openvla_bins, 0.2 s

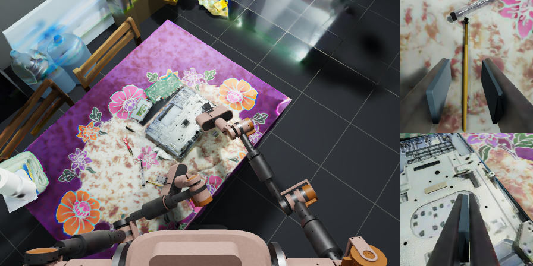R 19 -111 1410, -34 -39 85, 89 -44 15, 0. L -150 211 1258, -45 20 87, 30 -89 35, 28. Camera 1307, -2 -38 -93

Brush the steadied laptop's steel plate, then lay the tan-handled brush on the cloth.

128 128 128 128 128 128 0 129 135 146 129 129 130 92
